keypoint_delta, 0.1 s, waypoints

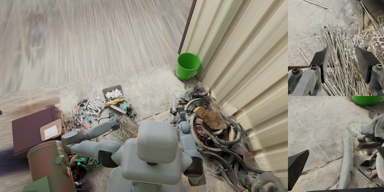R 340 1392 635, -1 57 82, 100 -2 3, 101. L -245 1514 533, -14 93 34, 92 0 39, 39. Camera 1625, 2 88 48, 100 -2 0

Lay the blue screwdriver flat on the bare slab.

L433500521497500502491500494
